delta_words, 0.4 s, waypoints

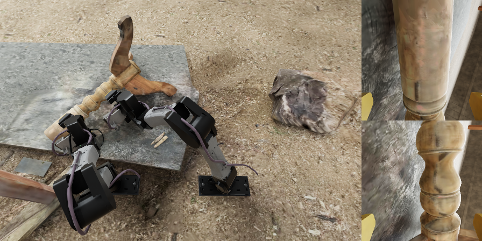R -295 730 497, -72 43 55, -38 -90 21, 93. L -456 742 388, -63 49 60, -44 -86 24, 93. Camera 838, 0 87 49, 100 0 0

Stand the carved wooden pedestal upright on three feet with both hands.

R left 6 up 2 away 26 tipaway 15 cw 1 tipleft 10 open 1 L right 2 up 6 tipaway 2 open 1
